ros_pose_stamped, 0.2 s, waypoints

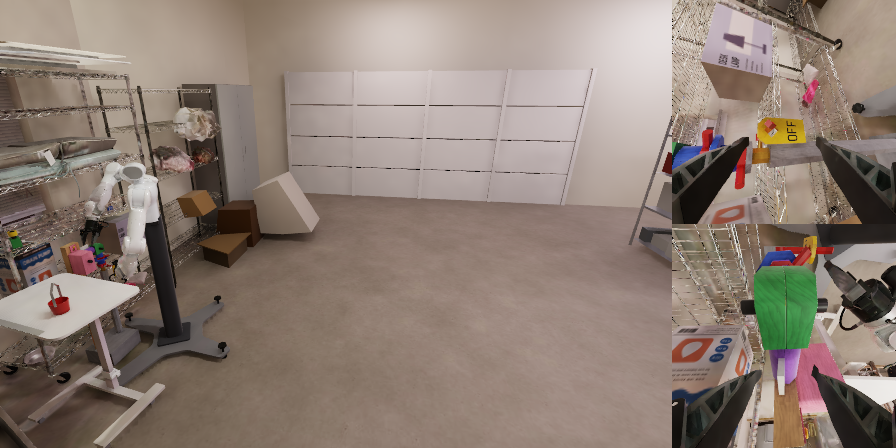R 402 -47 76, 22 49 -85, -86 51 8, 65. L 269 -48 -150, 38 -86 -35, -29 25 -92, 87. Camera -412 2536 1026, -32 -88 -35, -94 35 0
right_pose: {position: {x: 0.4025, y: -0.0467, z: 0.0759}, orientation: {x: -0.465, y: 0.841, z: 0.167, w: 0.222}}
right_gripper: {position: 0.0654}
left_pose: {position: {x: 0.2690, y: -0.0480, z: -0.1497}, orientation: {x: -0.235, y: 0.788, z: -0.565, w: 0.071}}
left_gripper: {position: 0.0872}

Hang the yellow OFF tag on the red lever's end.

right_pose: {position: {x: 0.4026, y: -0.0466, z: 0.0759}, orientation: {x: -0.465, y: 0.840, z: 0.167, w: 0.223}}
right_gripper: {position: 0.0659}
left_pose: {position: {x: 0.2625, y: -0.0315, z: -0.1426}, orientation: {x: -0.230, y: 0.788, z: -0.566, w: 0.071}}
left_gripper: {position: 0.0876}
